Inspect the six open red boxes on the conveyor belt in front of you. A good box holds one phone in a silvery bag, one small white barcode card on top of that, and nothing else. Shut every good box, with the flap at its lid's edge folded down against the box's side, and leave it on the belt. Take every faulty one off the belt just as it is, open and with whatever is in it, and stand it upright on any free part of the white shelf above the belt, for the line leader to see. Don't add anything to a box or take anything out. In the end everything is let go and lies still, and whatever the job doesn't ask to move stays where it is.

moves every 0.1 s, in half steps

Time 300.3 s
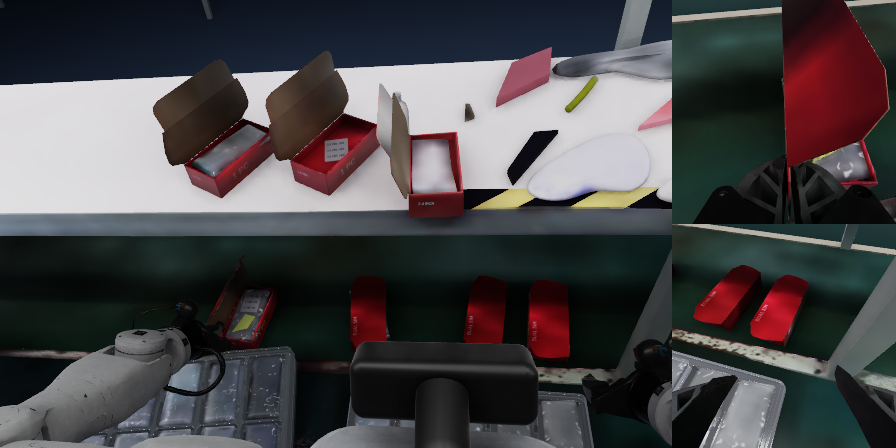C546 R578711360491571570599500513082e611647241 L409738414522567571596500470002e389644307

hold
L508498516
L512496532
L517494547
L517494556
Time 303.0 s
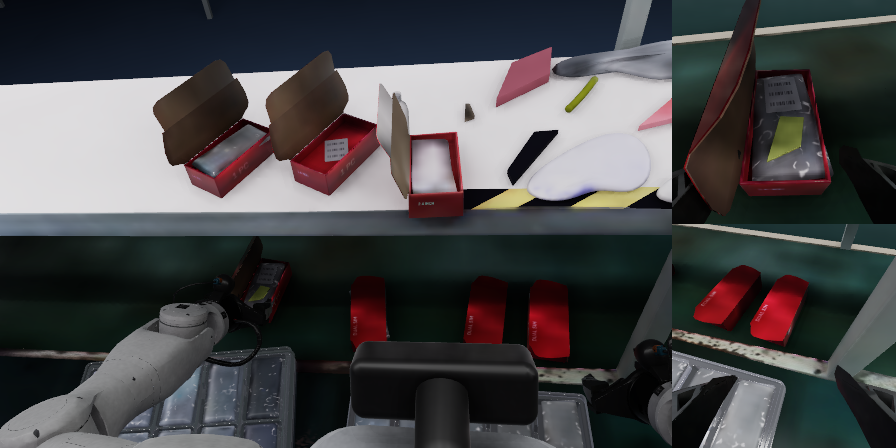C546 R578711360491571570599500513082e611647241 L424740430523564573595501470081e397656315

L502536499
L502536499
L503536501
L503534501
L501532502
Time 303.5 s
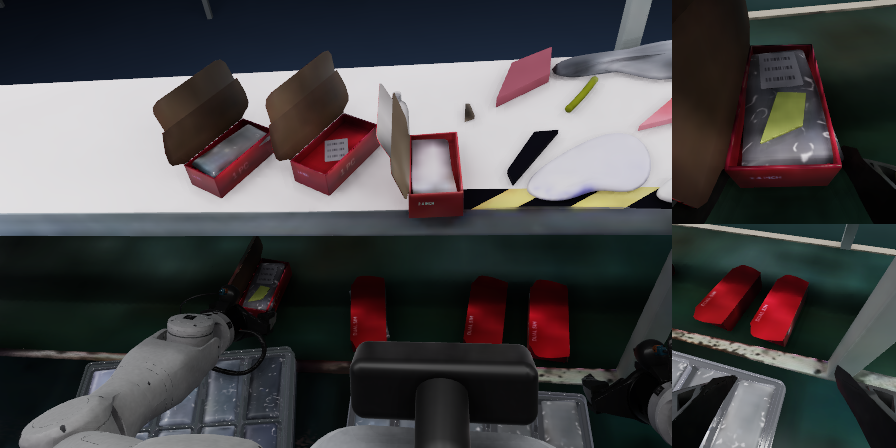C546 R578711360491571570599500513082e611647241 L424748430523564573595501469081e401660316

L501518502499500498470
L503508501499500498470
L503502501500500500482
L503502501500500500482
L503502501500500500482
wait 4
L502482499
L500460496
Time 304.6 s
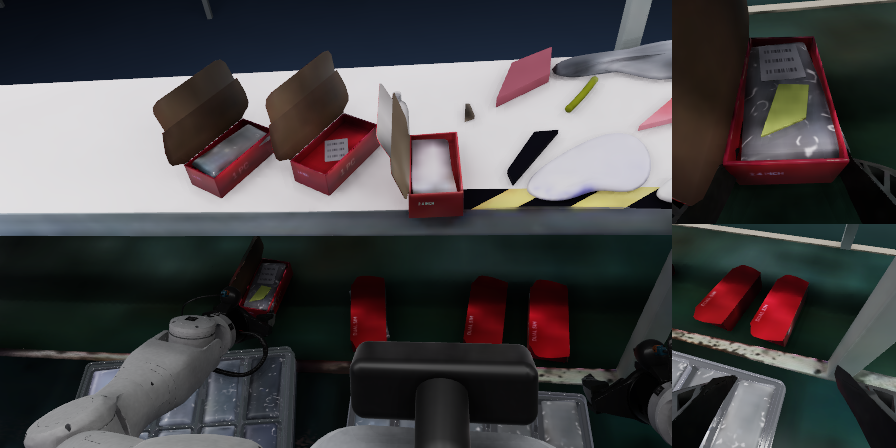C546 R578711360491571570599500513082e611647241 L425748429523565572595500470070e401659316

L495440491502502499490
L488432486503504501490
L482418460501514502490
L476406440500522500490
L458406418501534502490
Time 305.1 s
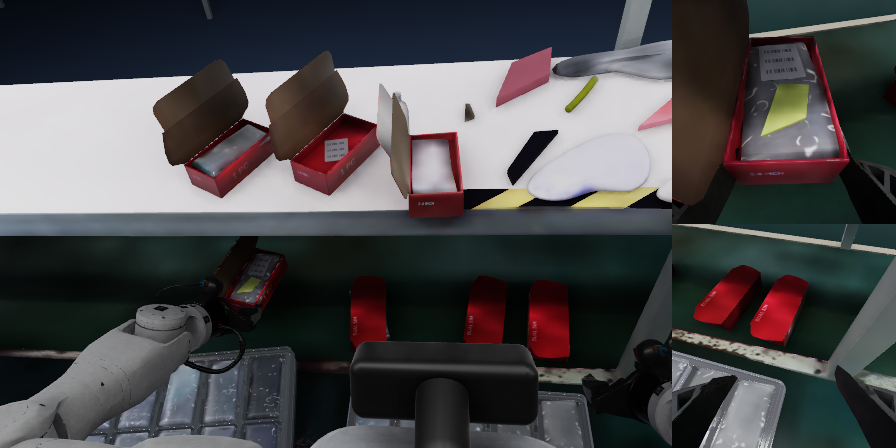C546 R578711360491571570599500513082e611647241 L423729419534564569590499457070e390645308

L450412406501544502490
L439430398500550504490
L439442401500554504490
L432450402500552504490
L432448406500552504490
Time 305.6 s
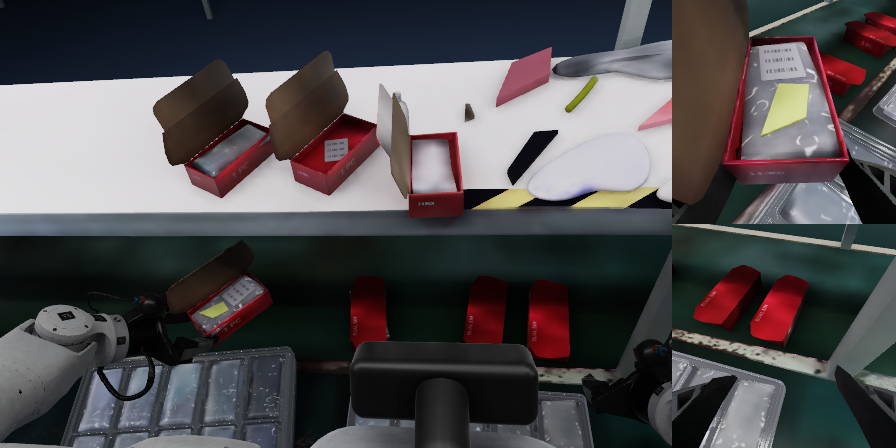C546 R578711360491571570599500513082e611647241 L411712393563564545558499419070e383626299

L437430411499546503490
L440408423501540502490
L450382445504522503490
L460370466504506503490
L476360479503496501490e515386472
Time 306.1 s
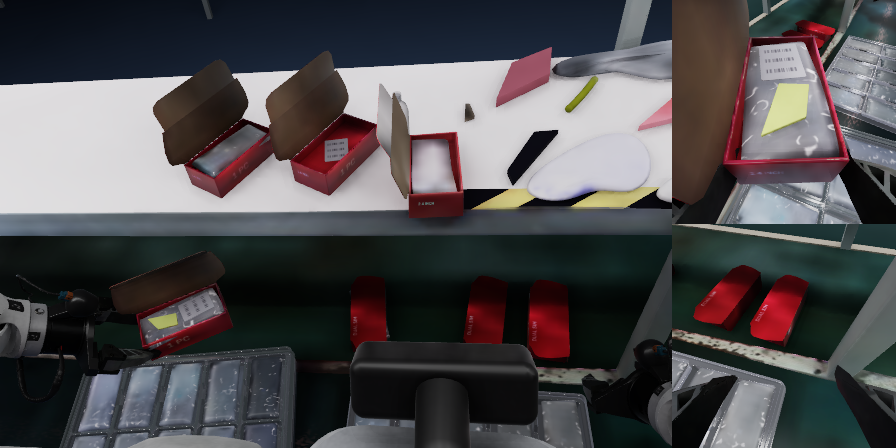C546 R578711360491571570599500513082e611647241 L401686377572563530538500408070e384612292

L483360488501488502490e525380474
L482370482496488504490
L485366483499488503490
L484360490502486504490
L486358489501486502490
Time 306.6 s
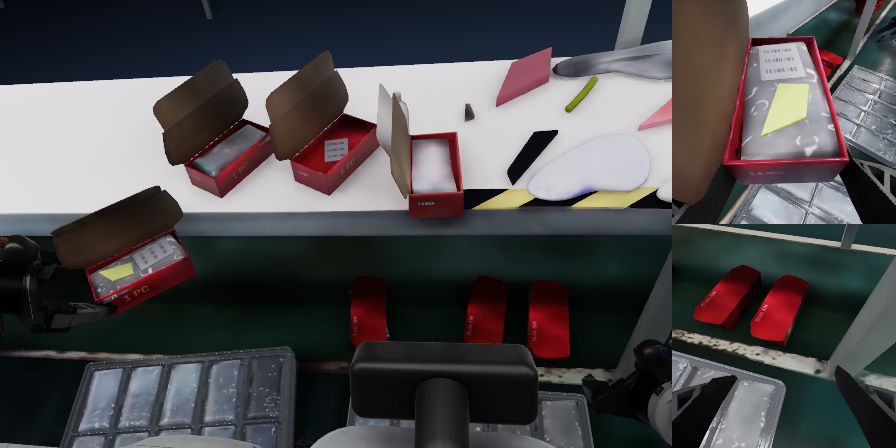C546 R578711360491571570599500513082e611647241 L397652374567564537549499413070e390589284

L473368518503476501490
L456382547504464503490
L442430585504452503490
L440474611501448502490
L477504622498452501490
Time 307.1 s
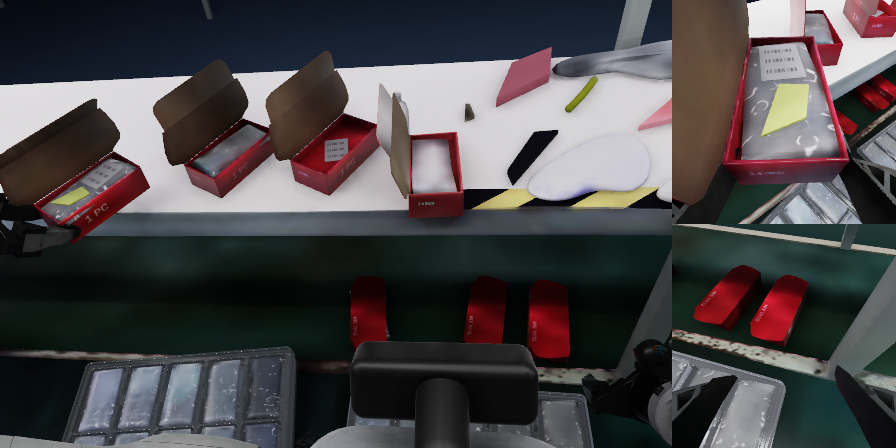C546 R578711360491571570599500513082e611647241 L385633393547564561579500439070e394583285

L510510630500458500490
L551514618499470498490
L570518608499476498490
L565526579499484498490
L550534555499490498490
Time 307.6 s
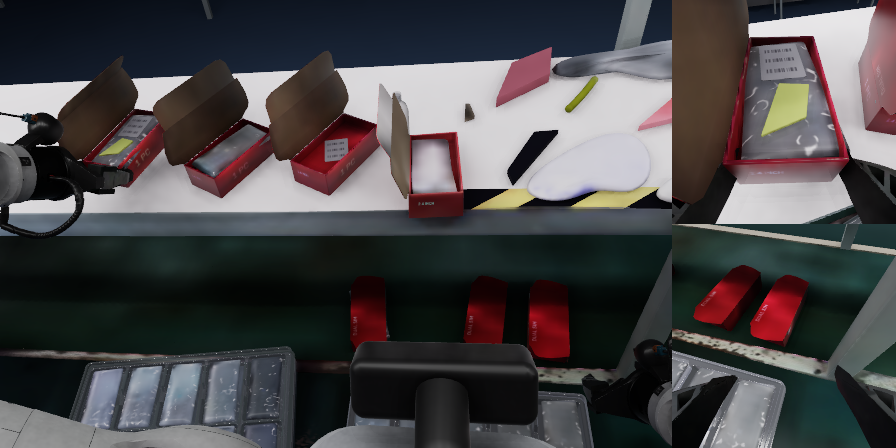C546 R578711360491571570599500513082e611647241 L395637420529564571592500461070e395583296

L526542529
L517544512
L506528504e488520504
L505508502e493514499
L504494503
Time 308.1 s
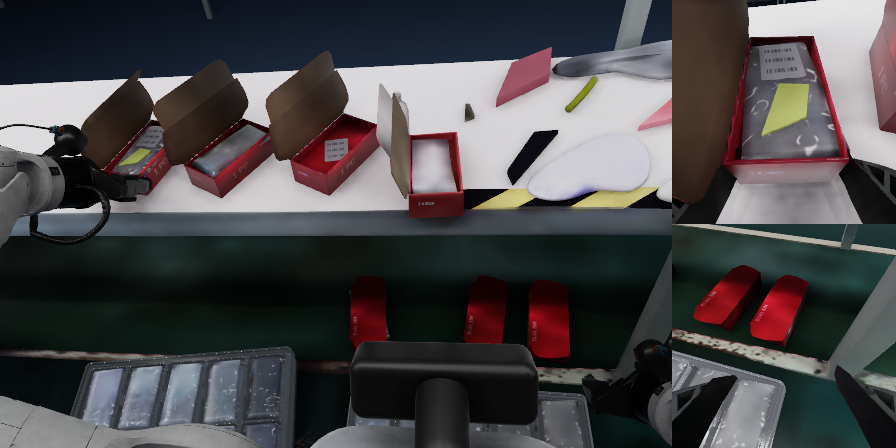C546 R578711360491571570599500513082e611647241 L398644422529565571593499462070e393587299

L501494502
L501496502
L501496502
L501496502
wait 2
L498502501
L498506501
L498510501
L500508500
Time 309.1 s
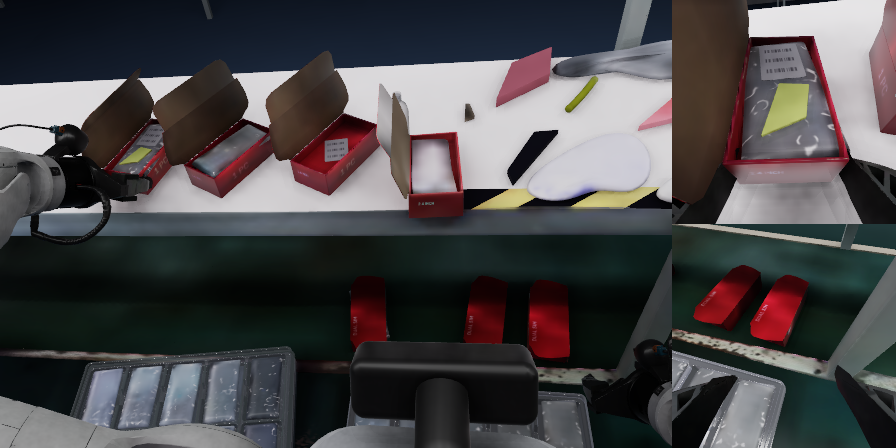C546 R578711360491571570599500513082e611647241 L398644423529564571593500462070e393587299

L500510500
L502512499
L502514499
L500500500
hold
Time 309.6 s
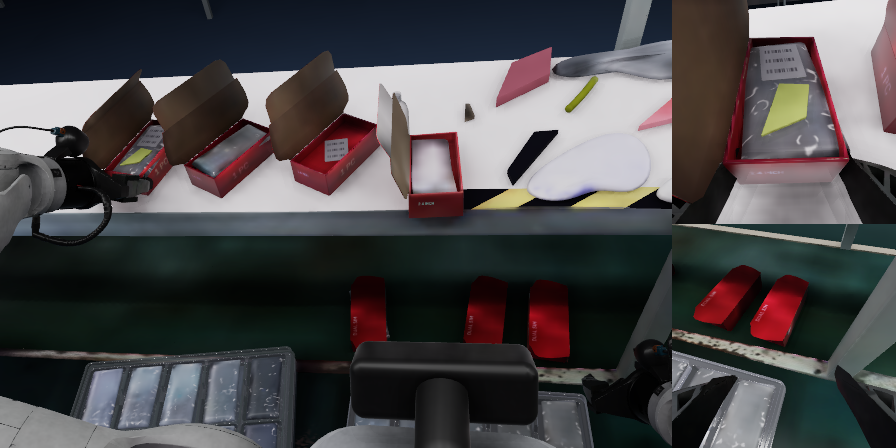C546 R578711360491571570599500513082e611647241 L398645423529564571593500462070e393587299

hold
hold
hold
L500502500500500500514
L500502500502500499513
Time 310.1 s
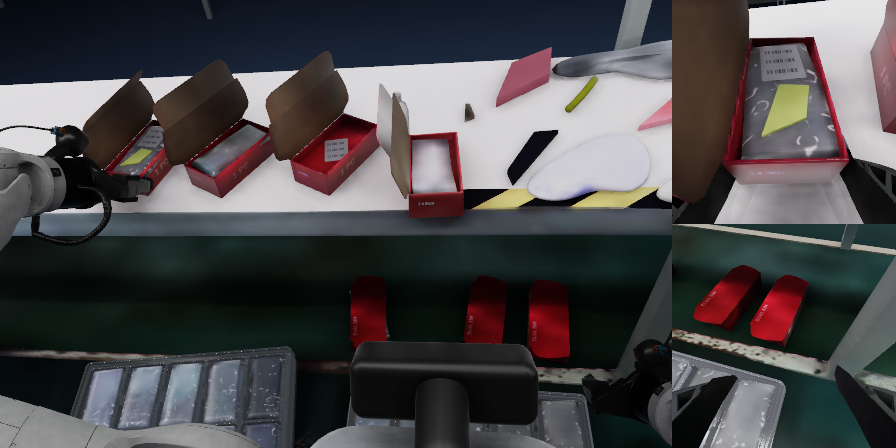C546 R578711360491571570599500513082e611647241 L398645423529564571593500462076e393587299

L500502500502500499510
L499504498
L502504499
hold
hold
